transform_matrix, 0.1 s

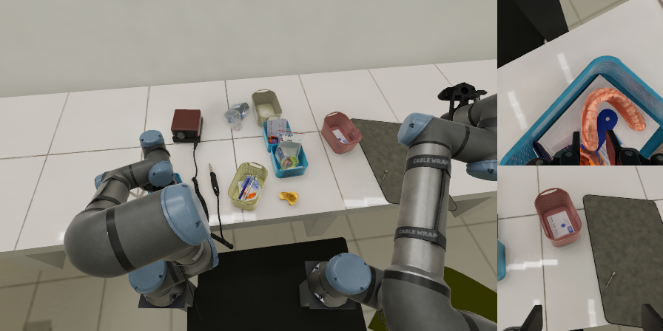R 371 -542 408, 46 0 -89, 0 -100 0, 88. L 319 326 58, -21 1 -98, 31 95 -5, 27. Camera -159 9 1040, 54 -1 -84, 0 -100 1
right matrix: 0.889 -0.002 0.458 0.371 -0.001 -1.000 -0.002 -0.542 0.458 0.001 -0.889 0.408; gripper: 0.088
left matrix: -0.929 0.306 -0.207 0.319 0.310 0.951 0.013 0.326 0.201 -0.053 -0.978 0.058; gripper: 0.027

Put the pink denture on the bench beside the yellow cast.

right matrix: 0.889 -0.002 0.459 0.371 -0.001 -1.000 -0.002 -0.542 0.459 0.001 -0.889 0.408
left matrix: -0.925 0.310 -0.220 0.310 0.314 0.949 0.017 0.324 0.214 -0.054 -0.975 0.028; gripper: 0.028
